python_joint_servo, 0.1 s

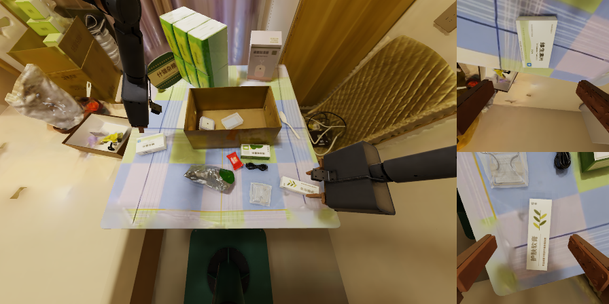R joints 87 71 97 126 -7 11 -75, 414 -247 109, 4 30 -95, 96 -27 -5, 62. L joints -92 102 80 -78 20 -76 -128, 615 282 155, -10 43 -90, -97 -25 -1, 71. Base. Head 0 66. Camera 346 -1 494, 41 0 -91, 0 -100 0
right.servo_j([1.512, 1.233, 1.692, 2.201, -0.127, 0.189, -1.310])
right.gripper.move(0.062)
left.servo_j([-1.602, 1.786, 1.392, -1.364, 0.357, -1.329, -2.226])
left.gripper.move(0.071)
base.move(0.000, 0.000, 0.000)
head.move(0.000, 1.149)

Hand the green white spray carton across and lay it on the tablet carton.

right.servo_j([1.414, 1.179, 1.753, 2.176, -0.034, 0.195, -1.497])
right.gripper.move(0.061)
left.gripper.move(0.072)
base.move(0.000, 0.000, 0.001)
head.move(0.000, 1.147)
